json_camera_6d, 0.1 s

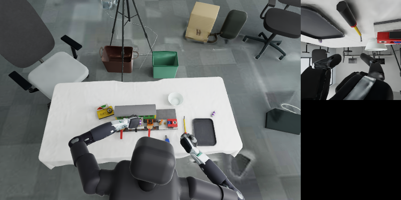R 245 234 1118, 25 -53 81, -96 -27 12, 37, tips 17 12 127, 21 78 147, 6 39 86, -11 34 83, -29 33 81. L -126 151 1162, -12 -11 99, 99 0 12, 17, tips -35 14 128, -32 65 144, -11 34 85, 6 36 82, 22 39 80. Camera 1197, 2 -46 -89
{"right": {"position": [0.245, 0.234, 1.118], "rotation": [-0.153, 0.805, 0.574, -0.955, -0.269, 0.122], "gripper": 0.037, "thumb": [0.017, 0.012, 0.127], "index": [0.021, 0.078, 0.147], "middle": [0.006, 0.039, 0.086], "ring": [-0.011, 0.034, 0.083], "little": [-0.029, 0.033, 0.081]}, "left": {"position": [-0.126, 0.151, 1.162], "rotation": [0.016, -0.994, -0.105, 0.993, 0.003, 0.116], "gripper": 0.017, "thumb": [-0.035, 0.014, 0.128], "index": [-0.032, 0.065, 0.144], "middle": [-0.011, 0.034, 0.085], "ring": [0.006, 0.036, 0.082], "little": [0.022, 0.039, 0.080]}}

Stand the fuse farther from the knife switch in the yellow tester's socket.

{"right": {"position": [0.245, 0.234, 1.118], "rotation": [-0.154, 0.805, 0.573, -0.955, -0.270, 0.122], "gripper": 0.045, "thumb": [0.017, 0.012, 0.127], "index": [0.021, 0.078, 0.147], "middle": [0.006, 0.039, 0.086], "ring": [-0.011, 0.034, 0.083], "little": [-0.029, 0.033, 0.081]}, "left": {"position": [-0.127, 0.141, 1.146], "rotation": [0.019, -0.993, -0.116, 0.993, 0.005, 0.119], "gripper": 0.000, "thumb": [-0.035, 0.014, 0.128], "index": [-0.032, 0.065, 0.144], "middle": [-0.011, 0.034, 0.085], "ring": [0.006, 0.036, 0.082], "little": [0.022, 0.039, 0.080]}}
